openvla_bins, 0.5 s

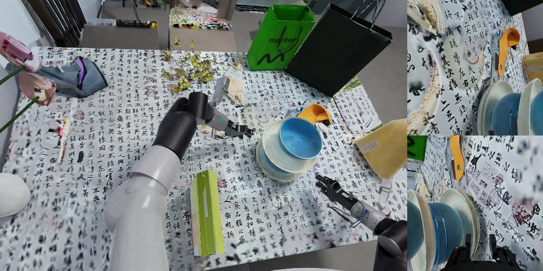R 416 166 817, -39 -41 82, 30 78 54, 28. L 149 -1 843, 67 29 69, 74 -12 -67, 28. Camera 794, 17 -43 -88

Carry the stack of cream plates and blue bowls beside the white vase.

106 123 140 129 127 129 100 142 147 137 126 133 125 100
